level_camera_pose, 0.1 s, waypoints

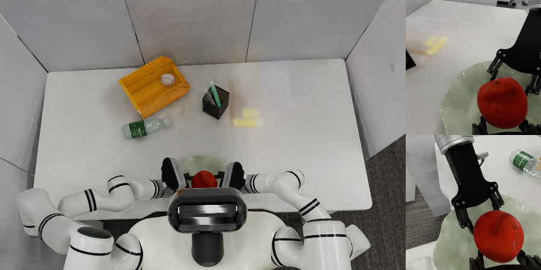R 28 1254 263, -60 79 13, 22 0 98, 59. L -48 1254 260, 58 79 20, 32 0 -95, 58. Camera 1313, -1 94 34, 100 1 0
R507814316440579513522500598059 L488813315558579520532500405058

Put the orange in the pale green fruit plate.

R507817315440579514522500597059 L488817314558579520533500405059
